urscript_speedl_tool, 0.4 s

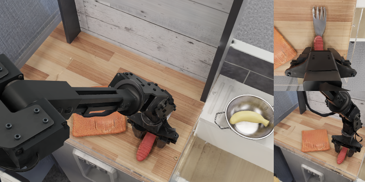R 26 586 251, 1 100 1, 89 -1 -45, 35. Camera 604, 0 86 52, 100 0 0

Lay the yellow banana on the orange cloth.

speedl(in_tool([0.002, 0.006, -0.045, 0.00, -0.01, 0.04]), a=5)
rq_move(77)
